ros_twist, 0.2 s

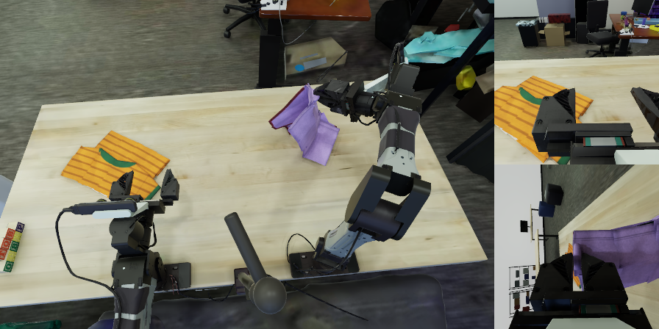R 417 -259 275, 66 67 -34, -6 -41 -91, 12. L 264 243 166, 100 -2 -4, -2 -100 -2, 93. Camera -112 -20 851, 48 -3 -87, -8 -100 -1

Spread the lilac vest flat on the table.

right_twist: {linear: {x: -0.027, y: 0.018, z: -0.005}, angular: {x: -0.02, y: 0.02, z: 0.01}}
right_gripper: {position: 0.000}
left_twist: {linear: {x: 0.000, y: 0.000, z: 0.000}, angular: {x: 0.00, y: 0.00, z: 0.00}}
left_gripper: {position: 0.093}
